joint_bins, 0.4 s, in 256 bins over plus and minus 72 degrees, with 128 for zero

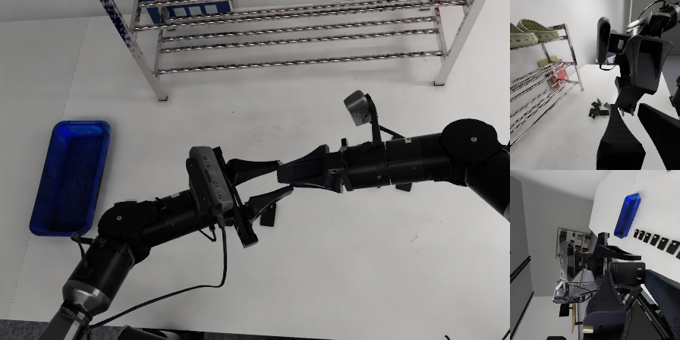R joints 29 89 -65 85 59 -29, 237 51 295, -3 97 -22, 25 -21 -95, 50. L joints -13 62 -38 -90 49 112, 237 72 279, 42 -88 -23, -91 -40 -12, 34. Camera 22 20 823, 39 14 -91, 4 -99 -14

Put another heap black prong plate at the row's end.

128 128 128 128 128 128 113 127 128 128 129 127 126 19
